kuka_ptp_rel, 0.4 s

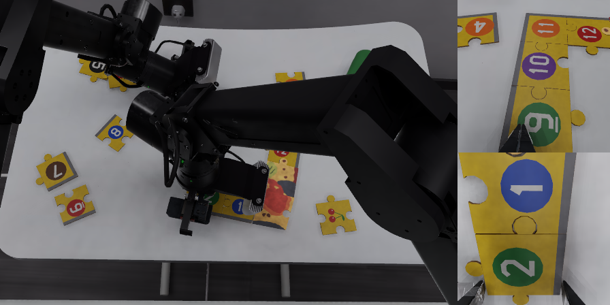R joints 57 133 88 -43 2 157, 241 47 13, 1 2 -100, -98 20 0, 55. L joints -18 146 92 -17 55 72, 409 16 11, -11 -84 -53, -99 14 -1, 0. Camera -12 10 711, 42 -2 -91, 0 -100 2

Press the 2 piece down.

R: PTP_REL {A1 0.09, A2 -0.04, A3 1.37, A4 -1.45, A5 0.01, A6 0.11}
R: GRIP(66.1)
L: PTP_REL {A1 0.00, A2 -0.10, A3 -0.10, A4 0.07, A5 0.03, A6 0.01}
